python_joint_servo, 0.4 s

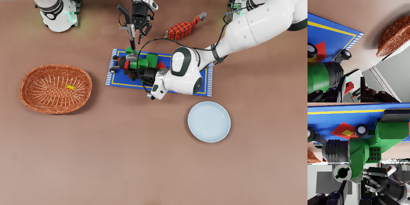R joints 42 40 54 -130 -90 74 -21, 210 -82 135, 95 -11 -30, 11 99 0, 27. L joints -4 57 -52 -103 -49 150 -19, 362 -112 113, -37 -83 -42, 60 -56 57, 28. Camera 844 27 1039, -33 -2 -94, -2 100 -2
right.servo_j([0.729, 0.703, 0.946, -2.269, -1.575, 1.292, -0.365])
right.gripper.move(0.027)
left.servo_j([-0.074, 1.001, -0.909, -1.794, -0.851, 2.624, -0.332])
left.gripper.move(0.028)

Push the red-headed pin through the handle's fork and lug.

right.servo_j([0.735, 0.715, 0.944, -2.258, -1.576, 1.286, -0.370])
right.gripper.move(0.026)
left.servo_j([-0.065, 1.006, -0.918, -1.796, -0.849, 2.630, -0.323])
